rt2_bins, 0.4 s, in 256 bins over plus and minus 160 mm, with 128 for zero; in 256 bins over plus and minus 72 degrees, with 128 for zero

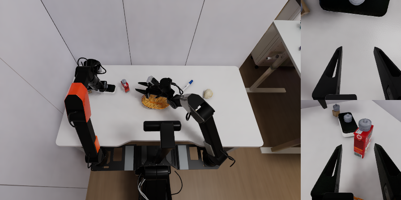R 382 104 128, 35 93 -15, 93 -36 -1, 44. L 368 329 111, 25 -1 -97, -1 -100 0, 44. Camera -167 38 937, 49 -1 -87, 0 -100 1

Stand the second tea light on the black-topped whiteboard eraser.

1 128 128 128 128 128 128 133 128 128 128 128 128 128 133
